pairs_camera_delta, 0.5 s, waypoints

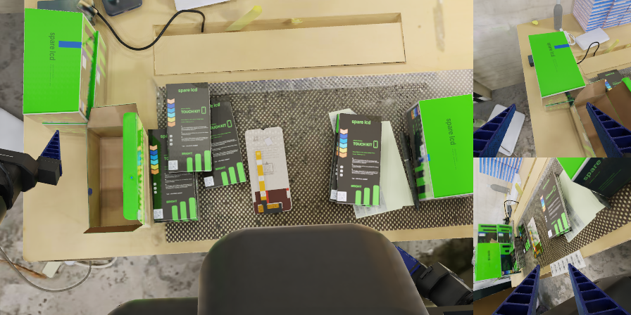R 269 153 1027, -52 -59 62, 56 32 76, 41. L -325 -44 924, 14 -68 72, 98 20 0, 103. Camera 1135, 0 -15 -99

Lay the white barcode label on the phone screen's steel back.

R: position x=-9 y=+40 z=+49 rotation rx=-5.0 ry=-15.1 rz=+11.8 grip=-11
